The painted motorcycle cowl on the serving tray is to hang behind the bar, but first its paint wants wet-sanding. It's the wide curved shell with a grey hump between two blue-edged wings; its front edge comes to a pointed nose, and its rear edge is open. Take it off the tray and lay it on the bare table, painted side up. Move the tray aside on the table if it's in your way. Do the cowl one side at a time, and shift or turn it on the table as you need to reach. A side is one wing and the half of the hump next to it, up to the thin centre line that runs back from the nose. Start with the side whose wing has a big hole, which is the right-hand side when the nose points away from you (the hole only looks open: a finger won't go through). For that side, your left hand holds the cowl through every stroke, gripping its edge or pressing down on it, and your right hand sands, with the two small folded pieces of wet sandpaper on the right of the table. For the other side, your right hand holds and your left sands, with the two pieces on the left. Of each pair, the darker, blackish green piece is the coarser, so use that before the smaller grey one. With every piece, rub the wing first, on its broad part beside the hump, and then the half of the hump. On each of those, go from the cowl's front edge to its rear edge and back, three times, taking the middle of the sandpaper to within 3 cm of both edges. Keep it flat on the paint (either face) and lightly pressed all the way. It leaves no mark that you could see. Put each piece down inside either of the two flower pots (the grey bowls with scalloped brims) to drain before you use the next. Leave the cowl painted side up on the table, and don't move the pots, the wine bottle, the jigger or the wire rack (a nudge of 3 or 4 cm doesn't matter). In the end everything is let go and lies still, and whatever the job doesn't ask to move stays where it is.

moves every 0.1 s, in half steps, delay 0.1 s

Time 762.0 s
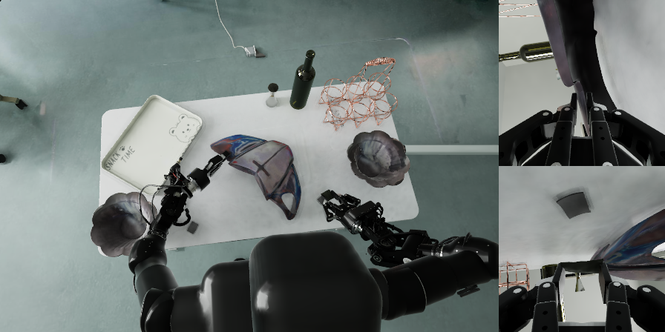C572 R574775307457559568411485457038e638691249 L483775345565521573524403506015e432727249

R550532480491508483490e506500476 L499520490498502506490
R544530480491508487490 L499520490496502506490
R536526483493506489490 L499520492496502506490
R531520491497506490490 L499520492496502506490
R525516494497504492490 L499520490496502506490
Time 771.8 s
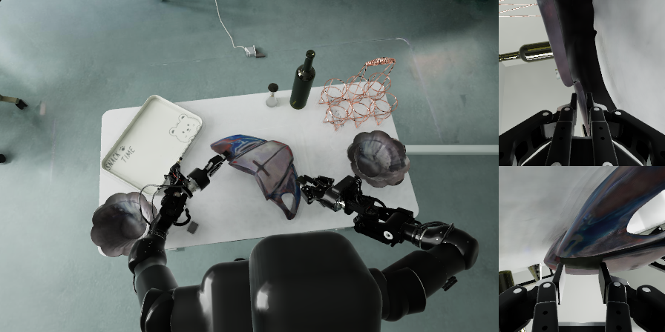C572 R549773321434551555426466442038e631702256 L483775345565521573524403506015e432727249

R492508501 L499520490498502506490
R494512500 L499520490498502506490
R494514500 L499520492496502506490
R494510500 L499520492496502506490
R494508498 L499520490496502506490
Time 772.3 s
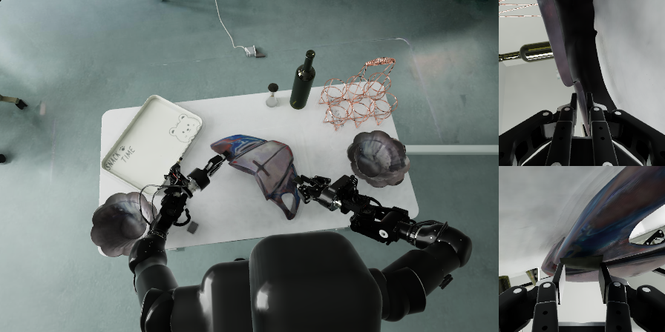C572 R547775322433551554426466442038e629705257 L483775345565520573524403506015e433727249

R496508498 L499520490496502506490
R498508498 L499520492496502506490
R498508500 L499520492496502506490
R498506498 L499520490496502506490
R500506498 L499520490498502506490
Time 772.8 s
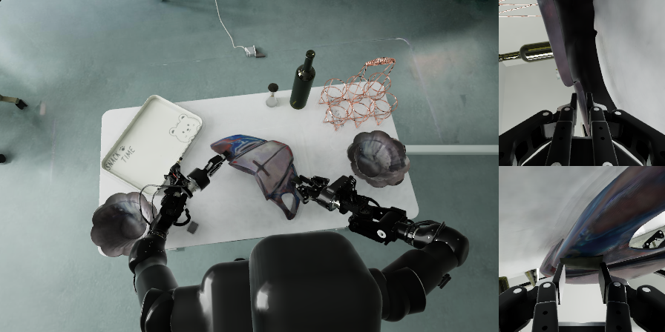C572 R546776322433551554426466442038e628706257 L483775345565520573524403506015e433727249

R500508496 L499520492498502506490
R500508496 L499520492496502506490
R500506496 L499520490495502508490
R500506496 L499520490495502508490
R500508496 L499520490496502506490
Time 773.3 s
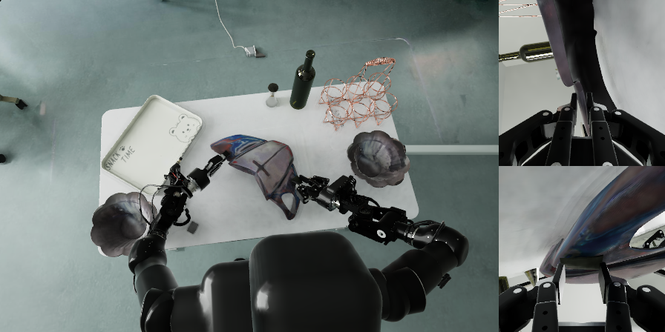C572 R546776322433550555426466441038e628706257 L483775345565521573524403506015e432727249

R500508496 L499520492496502506490
R500506496 L499520492498502506490
R500506496 L499520490498502506490
R500508496 L499520490496502506490
R500508496 L499520492496502506490
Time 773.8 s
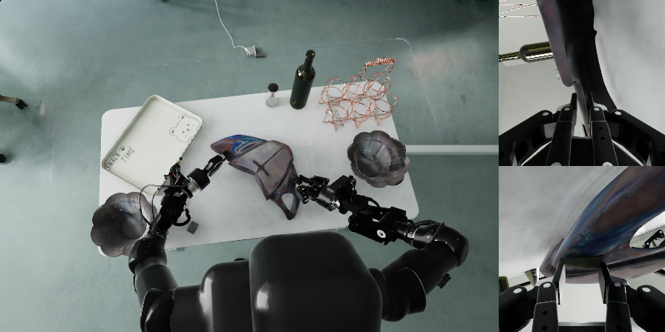C572 R546776322433550555426466441038e628706257 L483775345565521573524403506015e432727249

R500506496 L499520492496502506490
R497502492498494500490 L499520490496502506490
R491496487500488502490 L499520490496502506490
R487494483504486496490 L499520492496502506490
R487496485509488491490 L499520492496502506490
R485496485509488491490 L499520490496502506490
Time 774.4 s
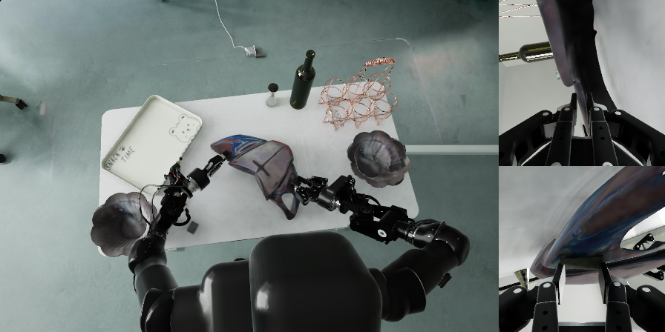C572 R544775320430550551430468436038e629705258 L483775345565521573524403506015e432726249

R483496485507488493490 L499520490496502506490
R483496483505488492490 L499520492496502506490
R483498483505488492490 L499520492498502506490
R485498485504488494490 L499520490498502506490
R485498485504488494490 L499520490496502506490
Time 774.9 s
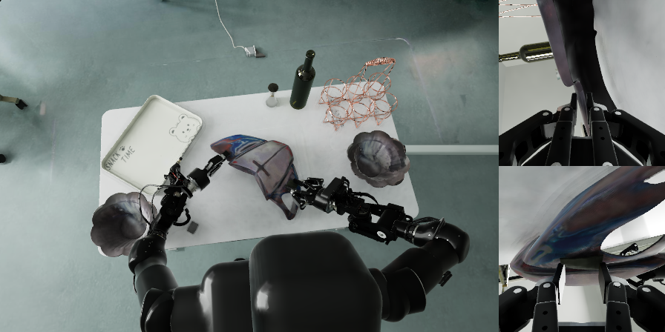C572 R540774317428552547436477427038e628704259 L483775345565521573524403506015e432726249

R483498483502486496490 L499520490496502506490
R484498481502486496490 L499520492496502506490
R485498483502488496490 L499520492496502506490
R486498481500488498490 L499520490496500506490
R486498481500486498490 L499520490496500506490
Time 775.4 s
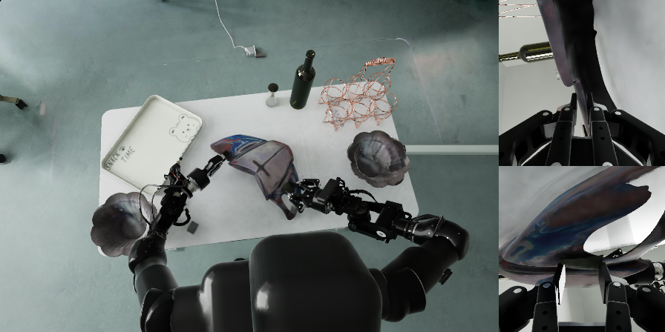C572 R536773313425553541443482420038e628703261 L483775345565521573524403506015e432726249

R486498481502486498490 L499520490498502506490
R485500483504486496490 L499520492498502506490
R485500483504486496490 L499520492496502506490
R486498481504486494490 L499520490496502506490
R486498479507486493490 L499520490496502506490
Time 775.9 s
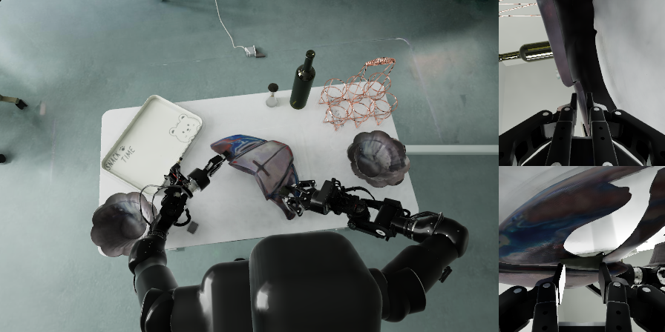C572 R533772309422553534453486413038e627703262 L483775345564521574524403506015e432727248

R486500479509488491490 L499520492496502506490
R487500483511488491490 L499520492496502506490
R486500481509486491490 L499520490496502506490
R488500481509488491490 L499520490496502506490
R488500481509488493490 L499520492496502506490
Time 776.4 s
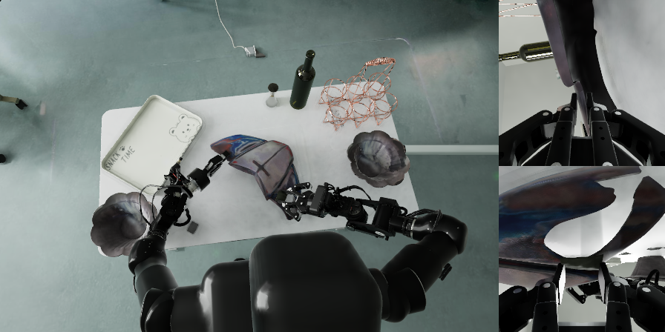C572 R529772305423557530463498407038e627702264 L483775345564521574524403506015e432727248

R489500483504490494490 L499520492496502506490
R491500487502494496490 L499520490496502506490
R491502487509494493490 L499520490496502506490
R493504487515494489490e490490519 L499520492496502506490
R493504485513494487490e490488523 L499520492496502506490
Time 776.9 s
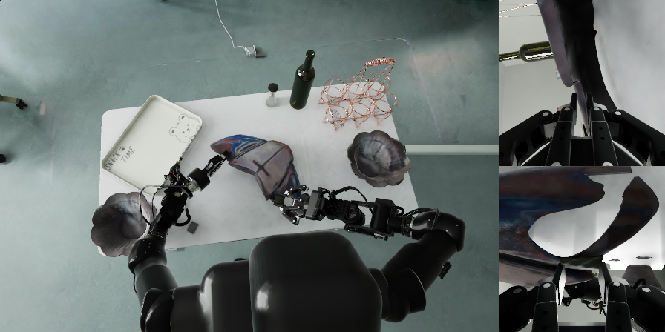C572 R527772302425559529469507405038e626701266 L483775345564521574524403506015e432727248

R495504490507496493490 L499520490496502506490
R495504492 L499520490498502506490
R497506494 L499520492498502506490
R500504496e497496508 L499520492496502506490
R502504498e497494508 L499520490496502506490
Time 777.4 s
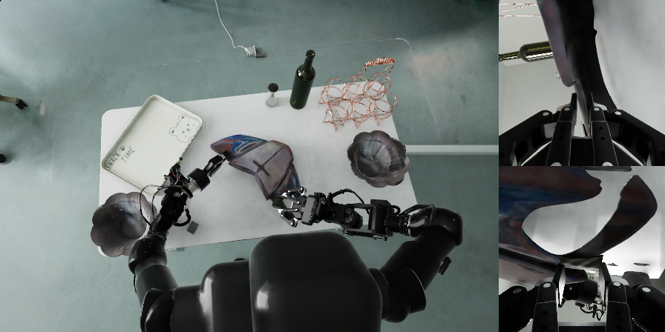C572 R526772301427561530471513405038e625700268 L483775345564520574524403506015e432727249

R502504498 L499520490496502506490
R502504498 L499520492496502506490
R502504498 L499520492496502506490
R502504498 L499520490496502506490
R502504498 L499520490496502506490
R502504498 L499520492496502506490
R502504498 L499520492496502506490
R502504498 L499520490496502506490
R502504498 L499520490496502506490
R502504498 L499520492496502506490
R506502504502506500490 L499520492498502506490
R509502509504510500490 L499520490498502506490
R515502515500514502490 L499520490496502506490
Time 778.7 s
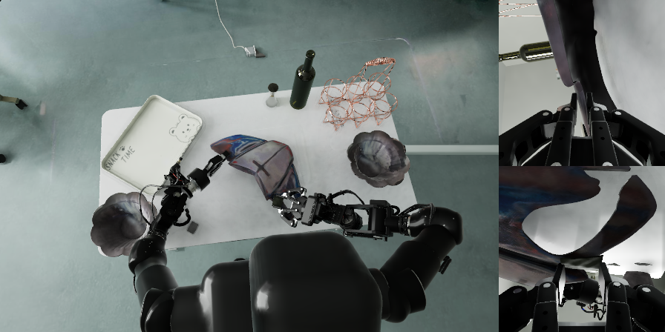C572 R526772301427560532469513406038e624700269 L483775345565520574524403506015e432727249

R516502521496514506490 L499520492496502506490
R520502526493514507490e501488506 L499520492496502506490
R522504530494516505490e501488508 L499520490496502506490
R525502534494516505490 L499520490496502506490
R529504539494518505490 L499520492496502506490
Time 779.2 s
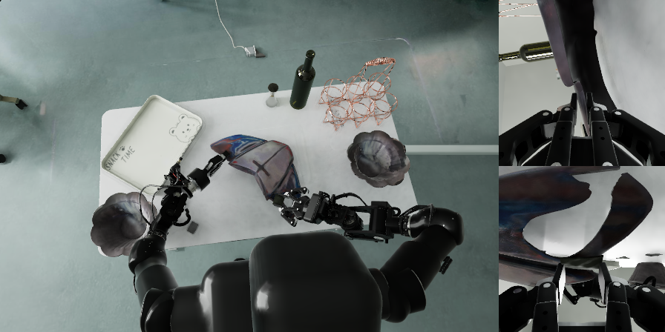C572 R527772303426557535460504409038e625700268 L483775345565521574524403506015e432727249

R528506530492516505490 L499520490498502506490
R520506522491514507490 L499520490498502506490
R522506524492514505490 L499520490496502506490
R522506522492514503490 L499520490496502506490
R524508522494514501490 L499520490496502506490
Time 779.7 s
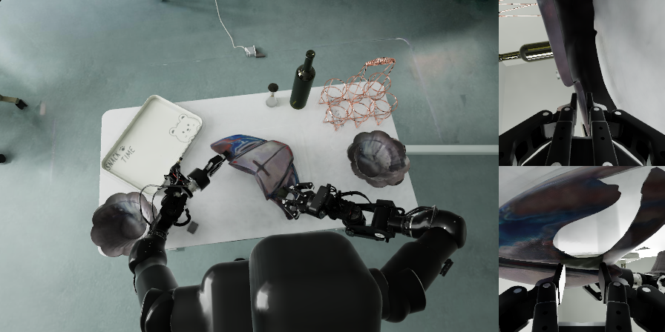C572 R531772309426555540449494414038e626700267 L483775345565521574524403506015e433727249

R524508520496514502490 L499520490496502506490
R524508520498514502490 L499520490496502506490
R524508520498516500490 L499520490496502506490
R524508520498516500490 L499520490496502506490
R523508518498516500490 L499520490496502506490
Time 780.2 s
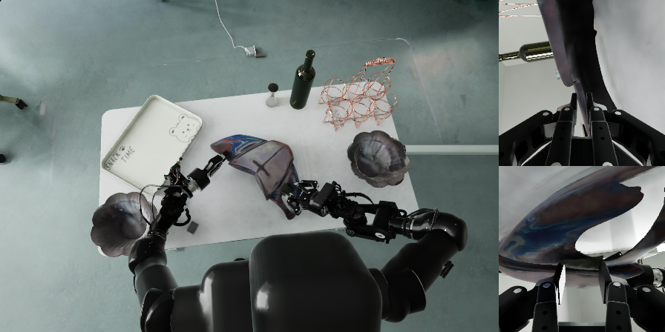C572 R535773313429554546440489420038e626701265 L483775345565521574524403506015e432727249

R525510518496516500490 L499520490498502506490
R525510518496514502490 L499520490498502506490
R525510518496514502490 L499520490496502506490
R527510518496516502490 L499520490496502506490
R527510518494516501490 L499520490496502506490
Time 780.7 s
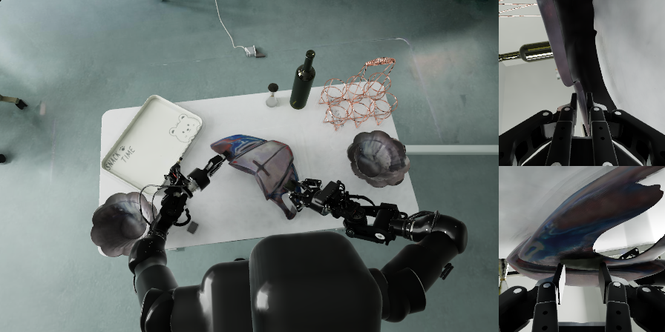C572 R539774317433553552432485428038e627702264 L483775345565521574524403506015e432727249

R525512516494516503490 L499520490496502506490
R525512516494514503490 L499520490496502506490
R523512512494512505490 L499520490496502506490
R521510512494510503490 L499520490496502506490
R519510510489506507490 L499520490498502506490
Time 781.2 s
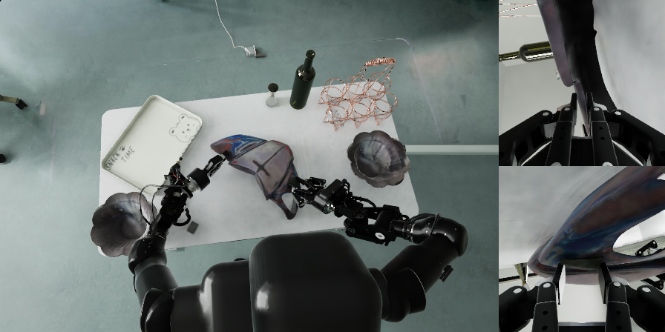C572 R543775320435552556426477436038e627703262 L483775345565521573524403506015e432727249

R519510510487506511490 L499520490498502506490
R521510510487506511490 L499520490496502506490
R516510505492504505490 L499520490496502506490
R512510503 L499520490496502506490
R508508501 L499520490496502506490
